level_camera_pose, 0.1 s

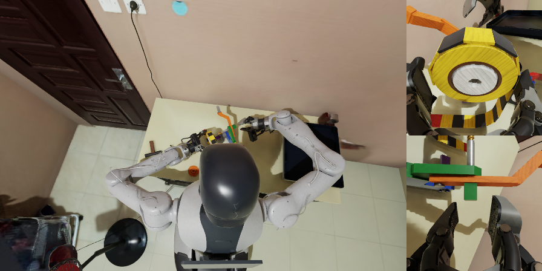R 218 1044 442, -86 51 10, -33 -68 65, 39. L 39 1051 359, 91 -5 42, 42 11 -90, 102. Camera 1227, -1 94 34, 100 1 0
R555761360414551510467432565039 L510763340591495542542511410102

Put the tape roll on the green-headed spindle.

R556762361415551511468433566038 L510763340591495542542511410061
